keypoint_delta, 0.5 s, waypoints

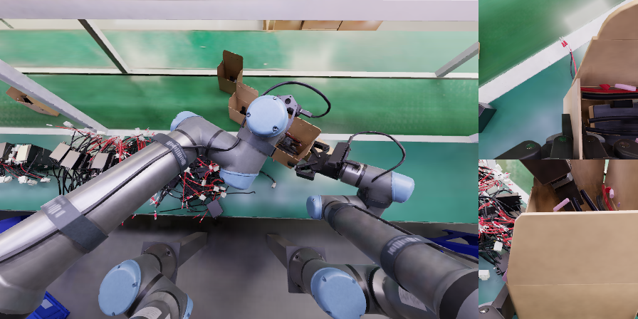R 202 553 220, -75 43 51, 56 1 83, 87. L 127 518 272, 26 90 34, 83 -3 -55, 3. Camera 748, -1 94 34, 100 1 0

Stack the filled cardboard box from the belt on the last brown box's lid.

R496502503503501504498501496 L500500500497500502504500497
